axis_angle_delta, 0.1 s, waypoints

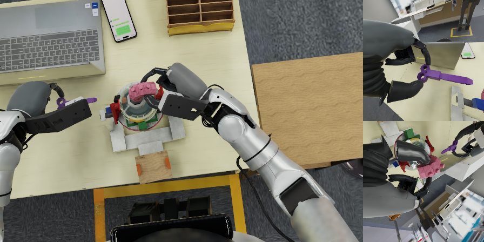R 408 4 313, 1 96 -28, 100 0 5, 25, tips 67 96 114, 67 124 144, 46 91 76, 21 106 83, 1 113 79. L 411 214 248, -2 -28 -96, -100 -6 4, 36, tips 59 -107 103, 59 -147 127, 32 -104 59, 13 -114 66, -8 -116 61. Camera 140 -43 1233, 20 -2 -98, -12 -99 0

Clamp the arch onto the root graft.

right position: -0.2 0.2 -0.2; rotation: 0.37 0.56 0.74 0.2; gripper: 0.0; thumb: 0.0 -0.1 0.2; index: 0.0 -0.1 0.0; middle: 0.0 0.0 0.0
left position: -1.0 -3.9 1.5; rotation: 0.30 -0.96 0.01 2.4; gripper: 2.3; thumb: 0.0 0.1 0.1; index: 0.0 0.1 0.0
